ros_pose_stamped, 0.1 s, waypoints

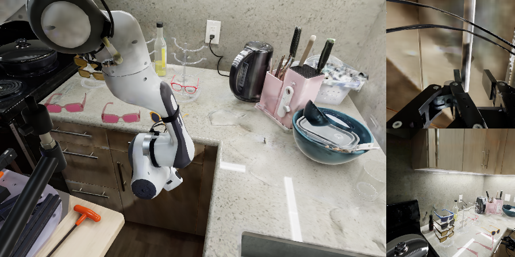R 505 -328 -74, 90 14 -40, 40 7 91, 33. Camera -165 -603 613, 75 22 -63, 32 -95 5
pose: {position: {x: 0.5054, y: -0.3275, z: -0.0742}, orientation: {x: 0.543, y: 0.638, z: 0.413, w: 0.357}}
gripper: {position: 0.0331}

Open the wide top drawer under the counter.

pose: {position: {x: 0.5110, y: -0.3325, z: -0.0849}, orientation: {x: 0.550, y: 0.630, z: 0.417, w: 0.357}}
gripper: {position: 0.0329}
